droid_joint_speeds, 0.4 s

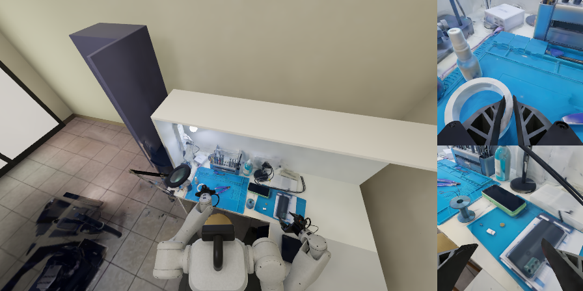R joints -124 -79 154 -122 -1 29 80, 254 -412 150, 76 27 -58, 35 -94 2, 82. L joints 83 -74 -56 -103 -50 33 58, 504 122 49, 78 13 -62, 16 -99 0, 12. Camera -72 -26 1251, 64 3 -77, 0 -100 -3

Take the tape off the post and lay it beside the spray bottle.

[0.00, 0.00, 0.00, 0.00, 0.00, 0.00, 0.00, 0.00, 0.03, 0.01, 0.07, 0.18, 0.08, -0.19, -0.12, 0.92]
